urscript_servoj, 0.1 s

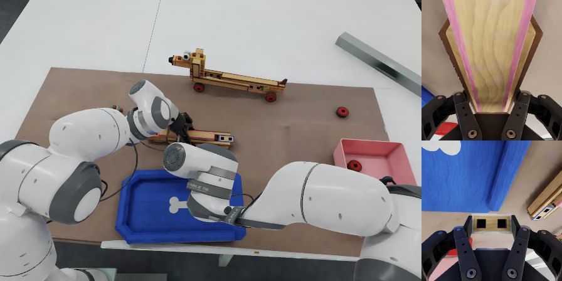R joints 23 9 32 -119 -35 115 -33, 389 -23 103, 30 -34 -89, 92 34 18, 63. L joints -33 22 8 -113 -48 136 -78, 568 86 25, -1 -50 -86, 100 -1 0, 64. Camera 0 -1 975, 51 1 -86, 6 -100 2
servoj([0.4016, 0.1616, 0.5505, -2.0690, -0.6026, 2.0098, -0.5824]) # right
rq_move(71) # right
servoj([-0.5800, 0.3876, 0.1325, -1.9713, -0.8324, 2.3814, -1.3545]) # left
rq_move(68) # left

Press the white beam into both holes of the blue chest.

servoj([0.3481, 0.1102, 0.5144, -2.1221, -0.4723, 2.0514, -0.5166]) # right
rq_move(185) # right
servoj([-0.5808, 0.3930, 0.1320, -1.9705, -0.8326, 2.3851, -1.3536]) # left
rq_move(185) # left
